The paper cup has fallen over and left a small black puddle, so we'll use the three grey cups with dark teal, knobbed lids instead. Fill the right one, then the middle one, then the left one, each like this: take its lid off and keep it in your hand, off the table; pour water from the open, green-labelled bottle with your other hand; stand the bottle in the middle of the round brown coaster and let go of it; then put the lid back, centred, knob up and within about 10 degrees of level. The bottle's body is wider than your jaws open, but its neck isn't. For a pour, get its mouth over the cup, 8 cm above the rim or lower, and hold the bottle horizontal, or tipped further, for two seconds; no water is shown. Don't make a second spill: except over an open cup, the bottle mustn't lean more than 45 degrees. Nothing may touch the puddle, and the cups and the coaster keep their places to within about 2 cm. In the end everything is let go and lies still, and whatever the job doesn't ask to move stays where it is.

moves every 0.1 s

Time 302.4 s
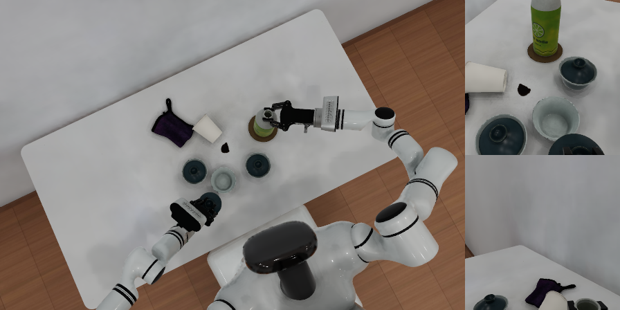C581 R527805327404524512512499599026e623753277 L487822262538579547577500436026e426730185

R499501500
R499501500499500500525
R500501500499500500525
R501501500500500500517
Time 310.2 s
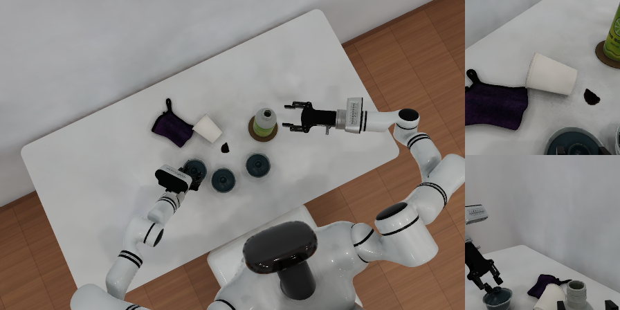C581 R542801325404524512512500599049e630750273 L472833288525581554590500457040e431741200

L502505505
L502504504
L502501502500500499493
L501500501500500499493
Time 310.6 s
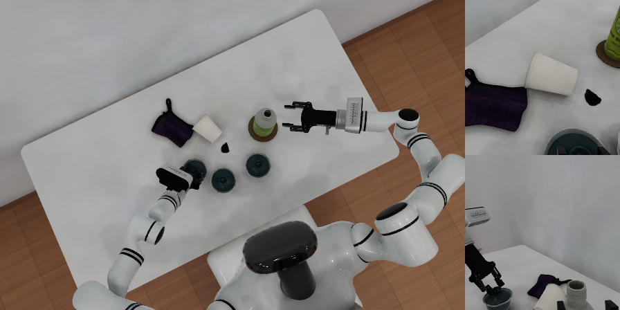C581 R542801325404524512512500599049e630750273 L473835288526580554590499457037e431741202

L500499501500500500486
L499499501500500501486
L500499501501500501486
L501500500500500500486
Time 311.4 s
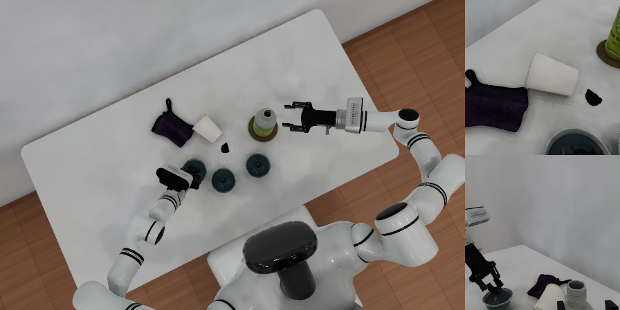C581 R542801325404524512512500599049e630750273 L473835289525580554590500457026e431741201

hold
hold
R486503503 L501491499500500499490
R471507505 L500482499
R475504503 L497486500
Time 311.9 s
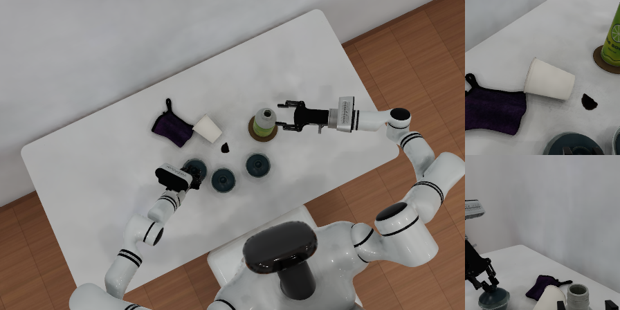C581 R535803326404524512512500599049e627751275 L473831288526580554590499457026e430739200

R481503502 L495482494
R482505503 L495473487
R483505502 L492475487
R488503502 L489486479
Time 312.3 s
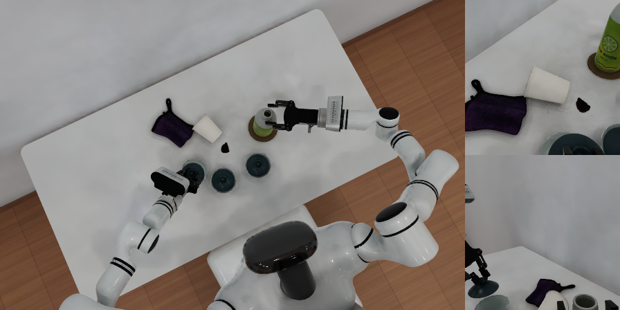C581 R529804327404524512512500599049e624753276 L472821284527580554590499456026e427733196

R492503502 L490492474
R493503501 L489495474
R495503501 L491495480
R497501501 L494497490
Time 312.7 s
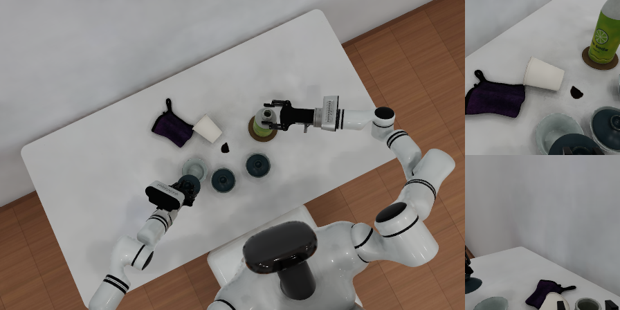C581 R527805327404523512512500599049e622754277 L470819275526580554590499457026e425729188

R499501501500500499490 L495499492
R499501500500500499490 L496500491
R500501501500500500481 L496502489
R501501501500500500481 L497501490
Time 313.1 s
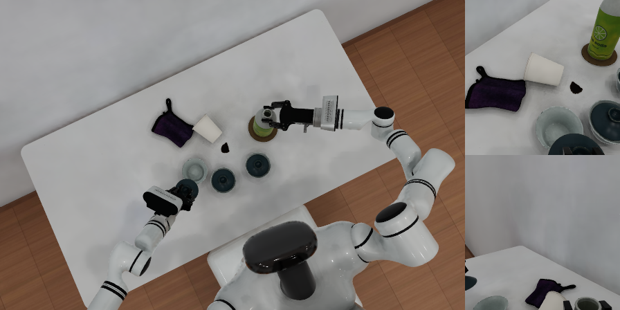C581 R527805327404524512512500599031e622754277 L468819272526580554590500457026e425727184

R500500500500500500481 L497500492
R499499500500500500482 L497501492
R500499500500500500483 L497501492
R501500500500500500490 L498501492
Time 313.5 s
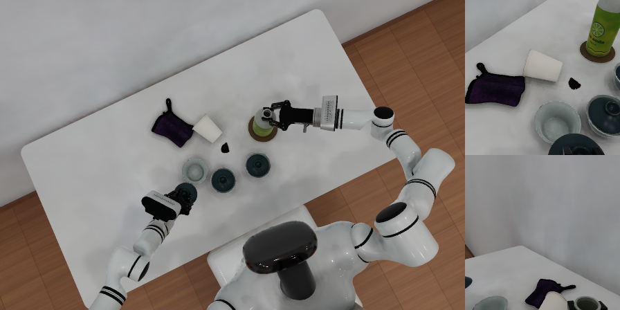C581 R526805327404524512512500599025e622754277 L467819269526580554590500457026e425726182

R501500500500500500490 L498500496
R500500500500500500490 L499501498
hold
hold
R496490497
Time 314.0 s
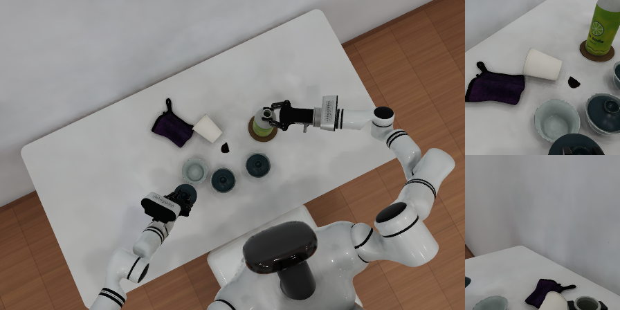C581 R526805327404524512512500599026e622754277 L467819268526580554590500457026e425726181

R492480494502499500490
R479474485506495499490
R469474479509493498490
R467475477509492499490
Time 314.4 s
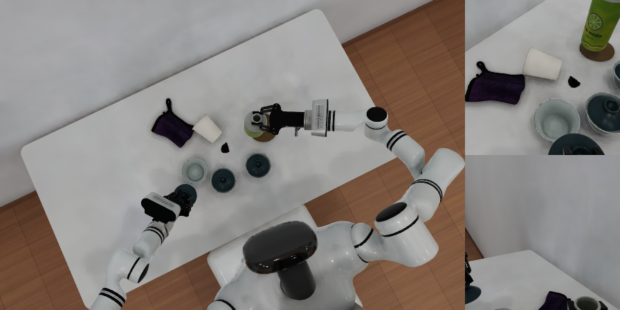C581 R517795320403525507505492600026e626750277 L467819268526580554590500457026e425726181

R471481481508494499490
R473483483508494499490
R482488489505496499490
R481489490506496499490
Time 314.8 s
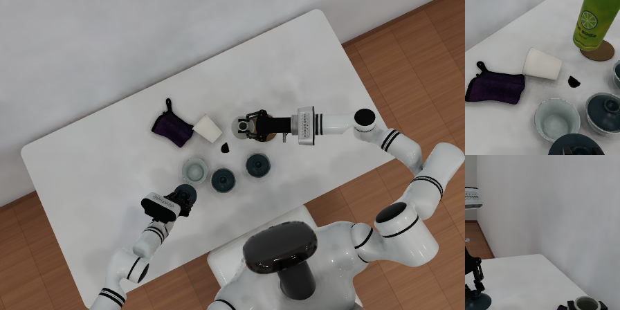C581 R507789314403526502498483598026e626748280 L467819268526580554590500457026e425726181

R476488486508495499490
R470483480509493500490
R481489488506496500490
R480494489507496500490
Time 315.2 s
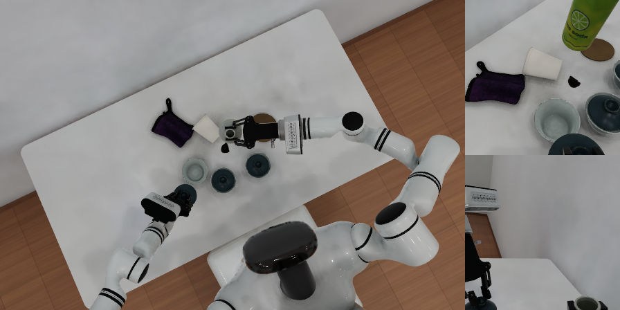C581 R499785308403526498491474596026e624747284 L467819268526580554590500457026e425726181

R474499485509494499490
R467495479510492500490
R479495487507495501490
R479497487508495501490
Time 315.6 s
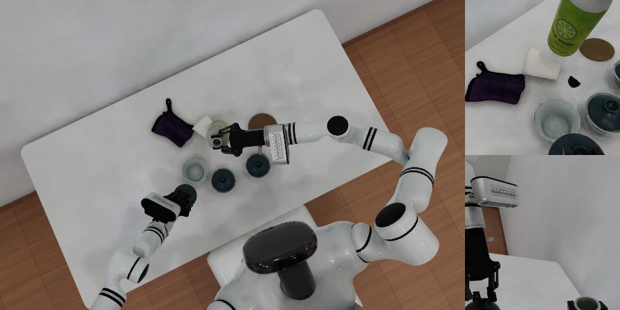C581 R489785302404528494483462591026e617748289 L467819268526580554590500457026e425726181

R473502484511494500490
R470501482510493500490
R470503483512493500490
R469506483515492501490
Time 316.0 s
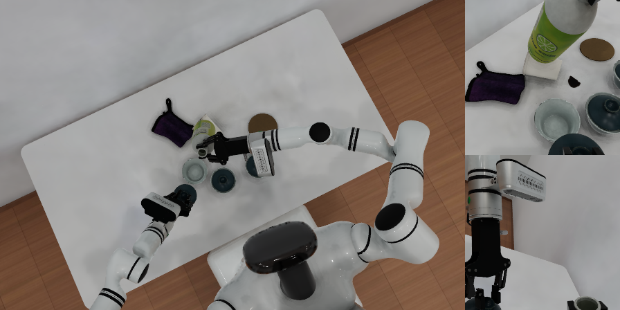C581 R478788295405530489474448581026e608748293 L467819268526580554590500457026e425726181

R477503487510494501490
R481507489510495500490
R479512489515493500490
R484514491517492501490
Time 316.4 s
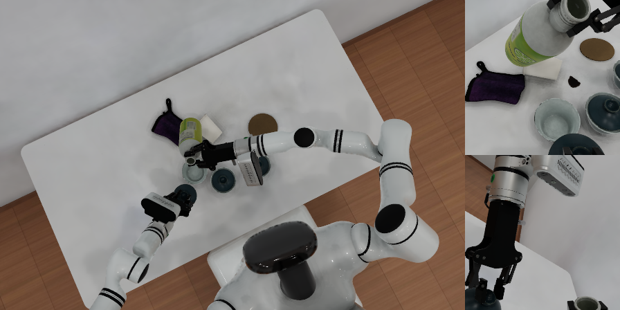C581 R471792290407533486467433566026e600751293 L467819268526580554590500457026e425726181

R491515494517492501490
R496519498516493500490
R497521500516493500490
R498522500516494500490
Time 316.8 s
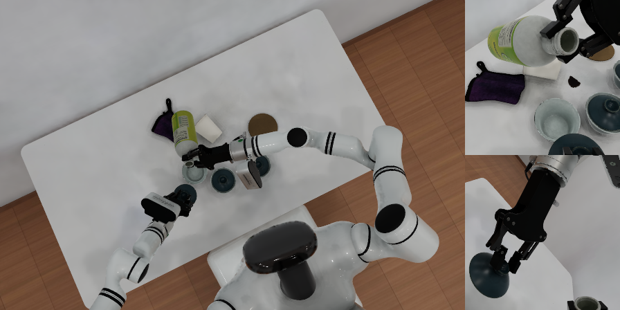C581 R469800290408536485461418543026e596755290 L467819268526580554590500457026e425726181

R498523499516495500490
R498522499517496500490
R498522500517496500490
R499522500517497499490
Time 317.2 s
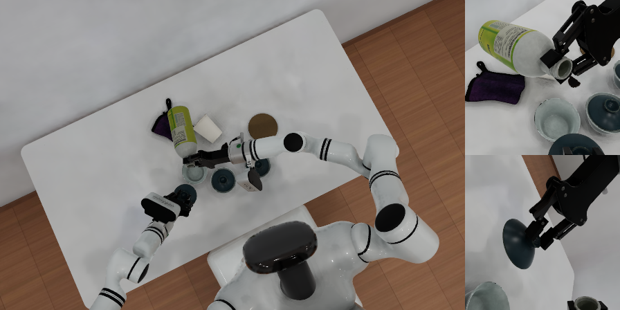C581 R469808290409540487459411519026e594759286 L467819268526580554590500457026e425726181

R499522500517498499490
R498522500518498499490
R498522500516499499490
R499512499510499500490
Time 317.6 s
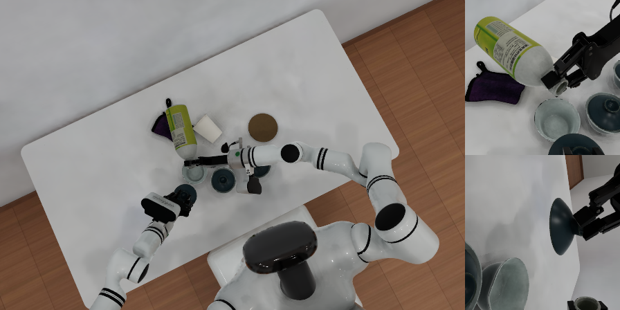C581 R469818290410544495457410493026e592763281 L467819268526580554590500457026e425726181

R499510499508500500490
R499511501510500499490
R499512500509501499490
R498508501508501499490
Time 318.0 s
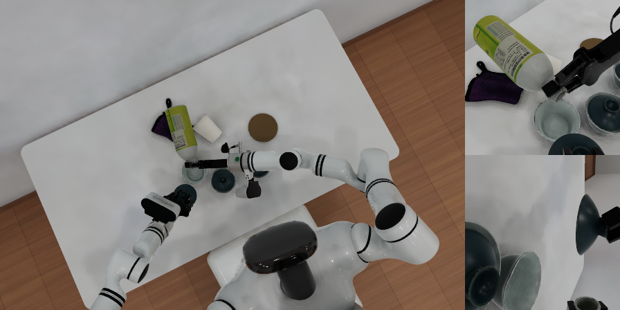C581 R469823290411545501455412482026e592765278 L467819268526580554590500457026e425726181

R499508500506500499490e497501499
R498505502507500500490
R499506503505501500490
R499507499506500499490
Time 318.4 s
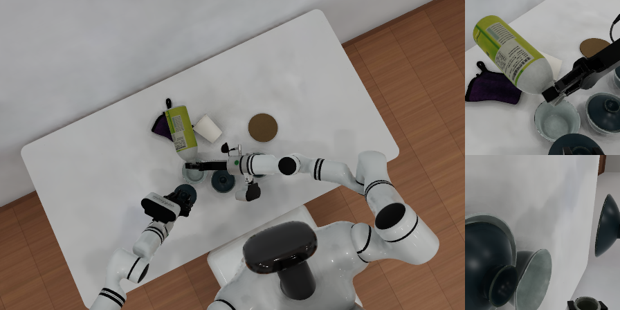C581 R469826291411546505454415474026e591766277 L467819268526580554590500457026e425726181

R499505499504501499490e498499502
R498500501
R498497504
R499498502
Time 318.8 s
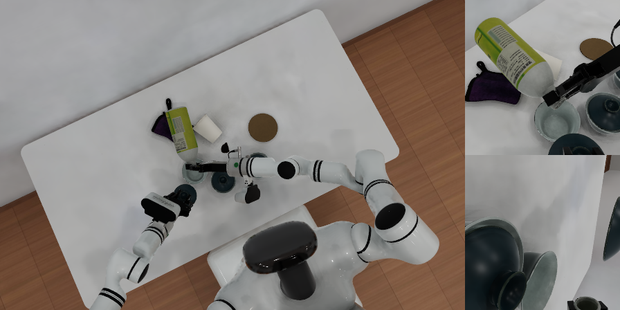C581 R469827290412547506453416473026e591766277 L467819268526580554590500457026e425726181

R499498501
R499498501
hold
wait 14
R500493500494499501490
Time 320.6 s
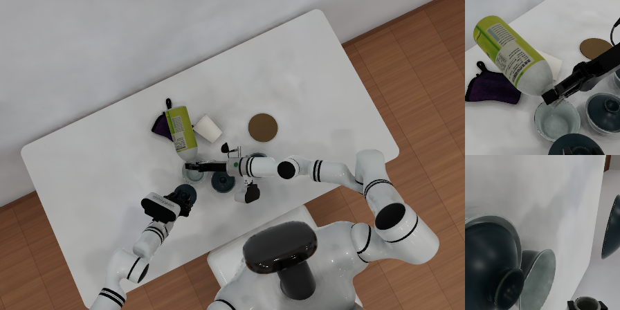C581 R469827291412546507454416472026e591765277 L467819268526580554590500457026e425726181

R500487499489499502490
R501482499484500502490
R501479498481500501490
R500476501482500501490
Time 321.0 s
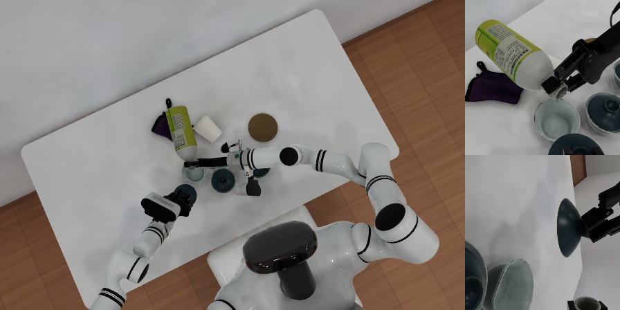C581 R469818290410544495456410496025e592762282 L467819268526580554590500457026e425726181

R500476501483500501490
R501476500482502501490
R501476500481502501490
R501476500482503500490
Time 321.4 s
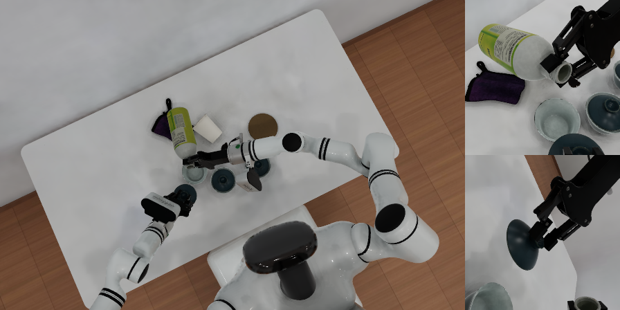C581 R469808290410540486457412523025e593758287 L467819268526580554590500457026e425726181

R501477500482504500490
R500476500483504500490
R501477500482505500490
R501477499483505500490
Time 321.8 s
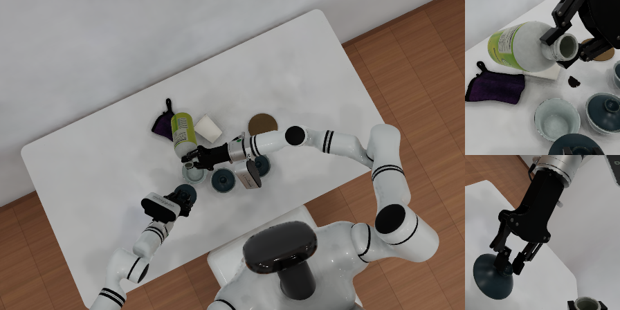C581 R469799289409536482460423549025e595754292 L467819268526580554590500457026e425726181

R501478500483506499490
R505478503483507499490
R509478506484507500490
R518482513484508500490
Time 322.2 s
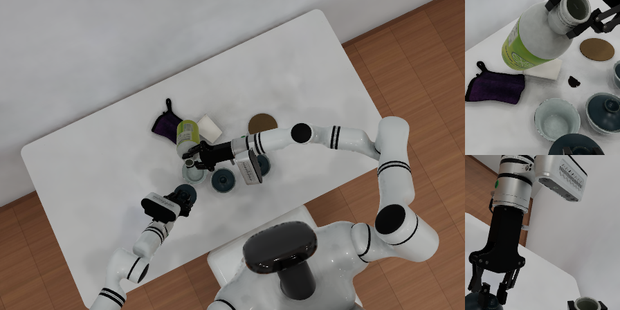C581 R471790290407532482465439571025e600749295 L467819268526580554590500457026e425726181

R526485518483509500490
R519493513490506499490
R520497512492505499490
R526494516489506500490
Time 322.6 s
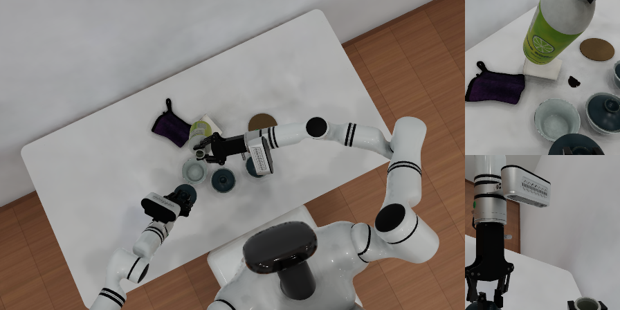C581 R480785296406530486472452583025e608747294 L467819268526580554590500457026e425726181

R527496518489506500490
R528499517489506500490
R530499518489507500490
R533501521489508500490
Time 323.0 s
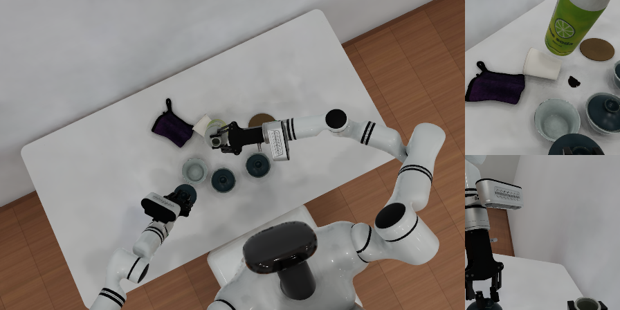C581 R491784303404528490480465592025e617746290 L467819268526580554590500457026e425726181

R521501513493505500490
R521506513493504500490
R526506516491505500490
R532510521490507500490
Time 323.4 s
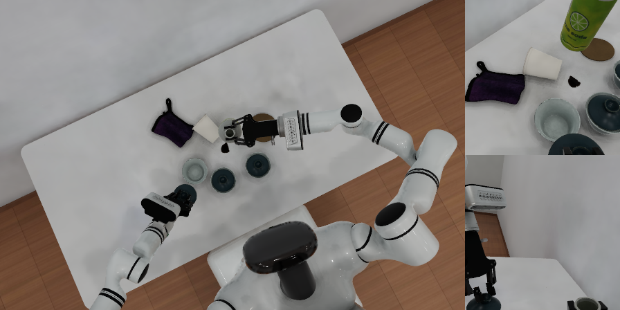C581 R500785310404527493487476596025e622746286 L467819268526580554590500457026e425726181

R522507514493505500490
R521511513494505500490
R525513515493505501490
R529518519492506501490
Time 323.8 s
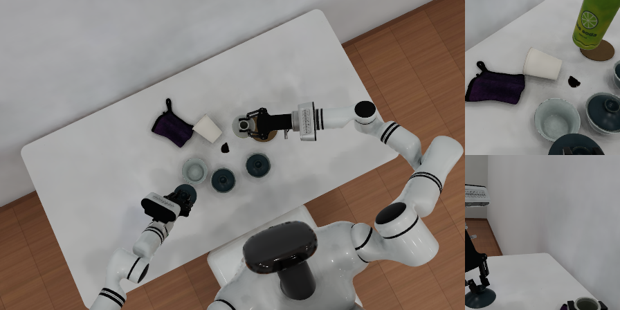C581 R510790316403526498494484599025e625747283 L467819268526580554590500457026e425726181

R519511512494504501490
R518511511494505501490
R522512514493505502490
R524516515494505501490
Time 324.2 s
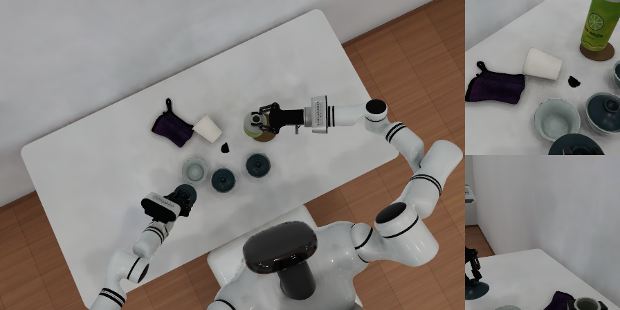C581 R519796322403525502500493600026e625749281 L467819268526580554590500457026e425726181

R517511511495504501490
R512509508496503501490
R510509507497503501490
R508507506498502502490
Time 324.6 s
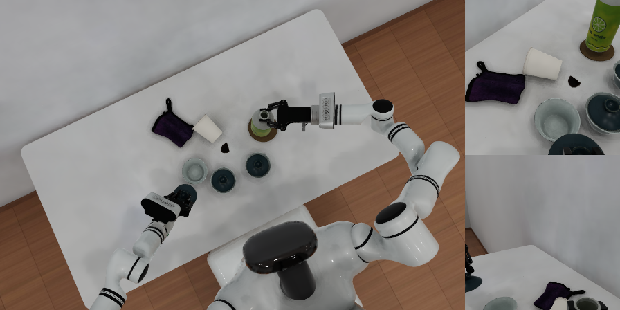C581 R524800325403526505504497600026e624750281 L467819268526580554590500457026e425726181

R506505504498501502490
R504503503
R502503502
R501504502499501501490
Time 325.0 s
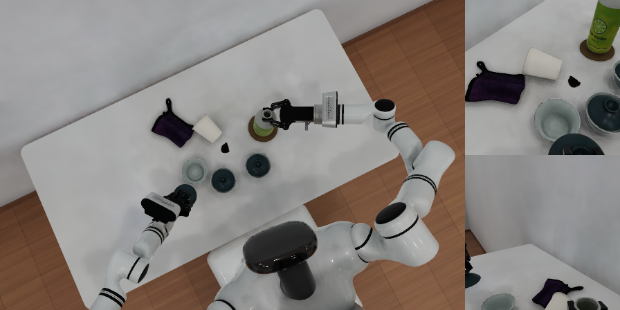C581 R526803326403525505505499600026e621751281 L467819268526580554590500457026e425726181

R500505501
R500503501
R500501501
R499500500
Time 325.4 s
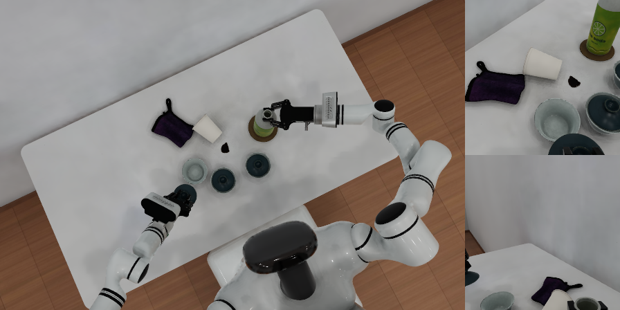C581 R527805327403525506506499600026e620752281 L467819268526580554590500457026e425726181

R499500500499500501525
R500500500499500501525
R500499500500500501518
hold
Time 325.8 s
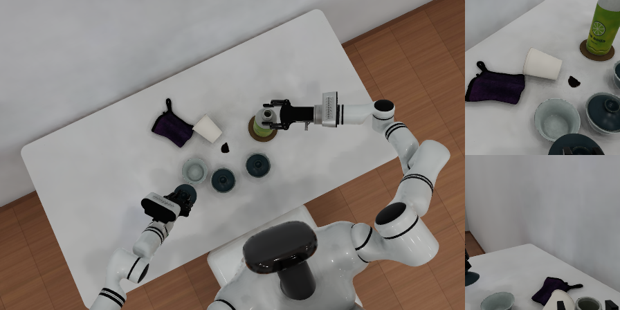C581 R527805327403525505505500600049e619752282 L467819268526580554590500457026e425726181

hold
hold
hold
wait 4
R514496499 L504499513
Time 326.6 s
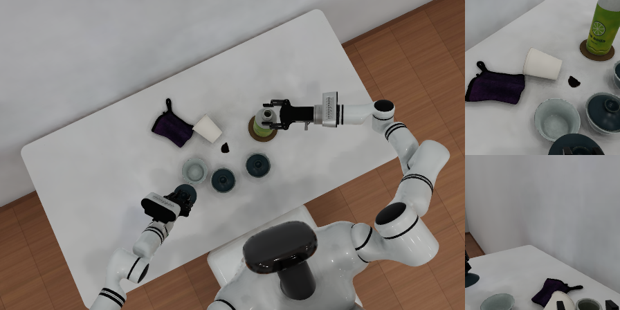C581 R527804327403524505505500600050e620752282 L467819268526581553590500457026e425726182

R529493498 L507498525
R524496500 L508497521
R522497500 L509502522
R525494498 L509507529
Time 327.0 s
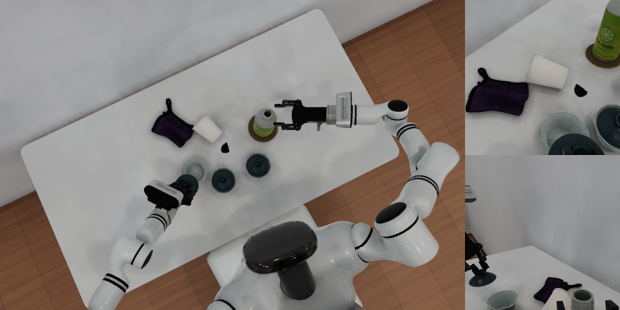C581 R536802326403523505505500600050e624750280 L469820278525581553590500457026e425730190

R526496500 L512504531
R514499501 L511511524
R505500501 L508518517
L508519511
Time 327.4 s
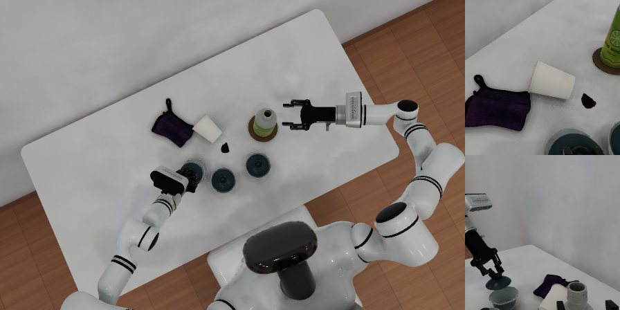C581 R541801326403524505505500600050e626749280 L471825286525581553590500457026e428735198

L507512510
L505510506
L504510504
L503509502
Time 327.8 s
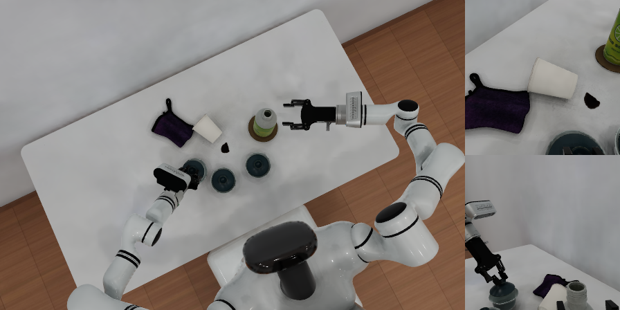C581 R541801326403524505505500600050e626749280 L472830288526580554590500457026e430739200

L503507502
L502505502
L502505501
L502505501
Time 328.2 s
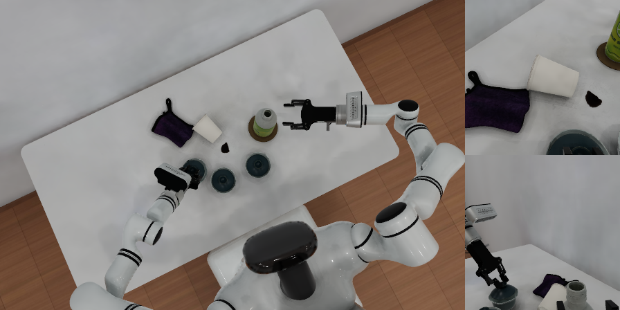C581 R541801326403524505505500600050e626749280 L472833289526580554590500457026e431740201

L503506501
L502504501
L502502500
L501501500500500500516
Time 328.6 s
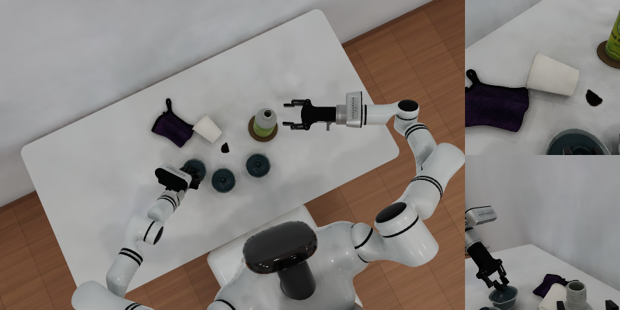C581 R541801326403524505505500600050e626749280 L472834289526580554590500457026e431741202

L502501500500500500516
L501501500500500500512
hold
hold
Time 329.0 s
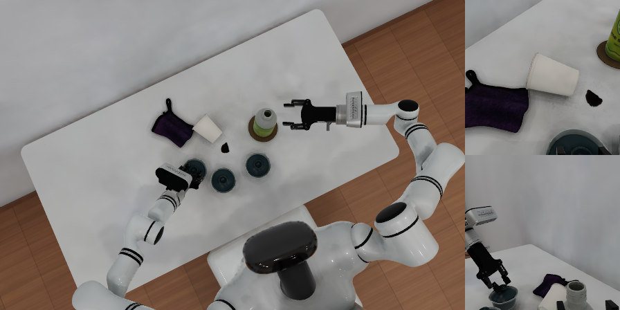C581 R541801326403524505505500600050e626749280 L473834289526580554590500457040e431741201

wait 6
L499490496
L497481493
L488472483
L483468473
